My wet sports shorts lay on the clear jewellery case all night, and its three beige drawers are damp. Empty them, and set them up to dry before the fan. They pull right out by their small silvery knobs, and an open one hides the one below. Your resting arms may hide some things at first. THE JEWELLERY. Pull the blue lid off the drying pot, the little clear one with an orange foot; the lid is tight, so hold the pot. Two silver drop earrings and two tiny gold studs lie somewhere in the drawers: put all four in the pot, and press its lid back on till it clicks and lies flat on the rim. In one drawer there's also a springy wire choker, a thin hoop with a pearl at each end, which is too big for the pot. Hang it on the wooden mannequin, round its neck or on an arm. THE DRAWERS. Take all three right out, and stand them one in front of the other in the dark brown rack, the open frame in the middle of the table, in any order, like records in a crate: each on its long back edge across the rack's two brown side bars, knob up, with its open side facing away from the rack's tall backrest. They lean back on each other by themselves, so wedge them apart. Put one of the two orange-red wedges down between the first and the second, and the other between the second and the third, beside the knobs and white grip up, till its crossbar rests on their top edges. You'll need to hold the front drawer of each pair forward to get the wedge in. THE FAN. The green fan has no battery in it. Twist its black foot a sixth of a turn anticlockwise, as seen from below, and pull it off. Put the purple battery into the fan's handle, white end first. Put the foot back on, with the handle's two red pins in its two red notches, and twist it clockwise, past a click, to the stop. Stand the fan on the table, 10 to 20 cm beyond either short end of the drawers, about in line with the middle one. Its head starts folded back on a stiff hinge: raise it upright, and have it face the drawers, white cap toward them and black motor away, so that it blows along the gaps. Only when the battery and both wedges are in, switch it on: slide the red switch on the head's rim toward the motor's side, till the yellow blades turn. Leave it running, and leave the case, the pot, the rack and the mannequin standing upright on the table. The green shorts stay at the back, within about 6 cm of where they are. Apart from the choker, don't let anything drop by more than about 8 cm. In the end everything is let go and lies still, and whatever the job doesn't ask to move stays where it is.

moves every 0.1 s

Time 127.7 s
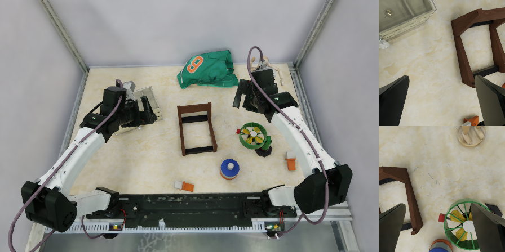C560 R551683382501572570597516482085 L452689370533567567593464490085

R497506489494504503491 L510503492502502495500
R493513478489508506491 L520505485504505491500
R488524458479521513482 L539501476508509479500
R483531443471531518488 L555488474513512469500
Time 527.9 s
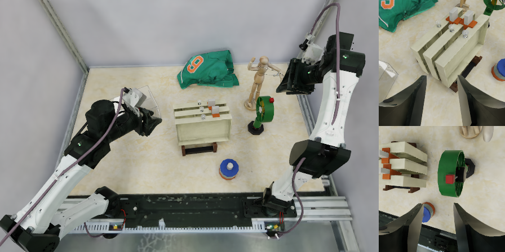C560 R576661380465578553593537506040 L468662356569527567571492430039

hold
hold
hold
hold
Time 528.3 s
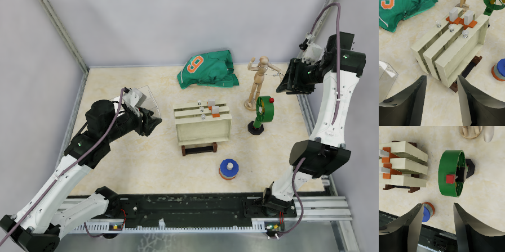C560 R576661380465577553593537507040 L468662356569527567571492430039

hold
hold
hold
hold
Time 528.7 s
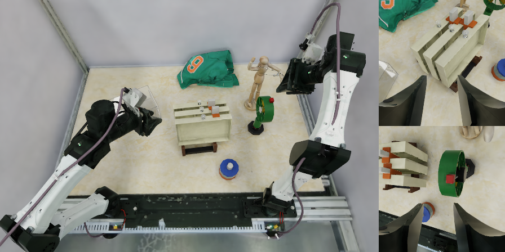C560 R576661380465577553593537507040 L468662356569527567571492430039

hold
hold
hold
hold
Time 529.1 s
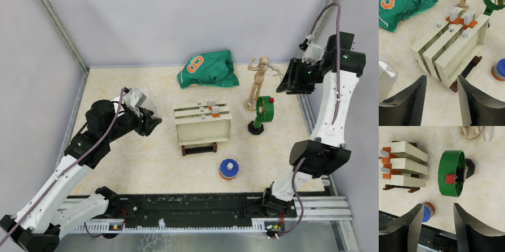C560 R576661380465577553593537507040 L468662356569527567571492430039

hold
hold
hold
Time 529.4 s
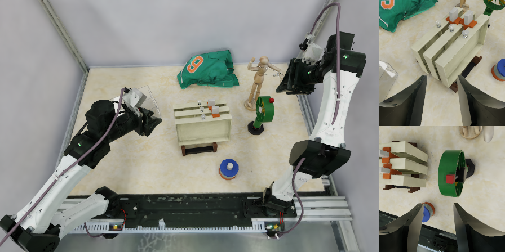C560 R576661380465577553593537507040 L468662356569527567571492430039

hold
hold
hold
hold
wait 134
done
